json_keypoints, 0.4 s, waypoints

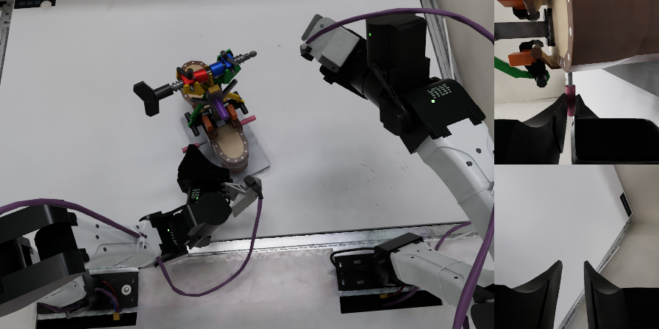R 347 -242 240, 79 14 -59, 56 -55 62, 25. L 258 68 93, 95 -18 -24, -26 -6 -96, 10. Camera -30 -28 804, 33 -1 -94, -7 -100 -1
{"right": {"points": [252.0, -258.9, 311.3, 334.6, -230.0, 226.2, 359.7, -254.4, 254.0]}, "left": {"points": [143.7, 89.4, 121.6, 254.3, 66.7, 78.1, 262.0, 68.5, 107.1]}}

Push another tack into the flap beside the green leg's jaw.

{"right": {"points": [253.2, -258.3, 316.5, 337.4, -228.8, 233.0, 362.4, -253.6, 262.0]}, "left": {"points": [143.8, 89.4, 120.7, 256.2, 67.3, 83.5, 261.1, 68.8, 102.8]}}
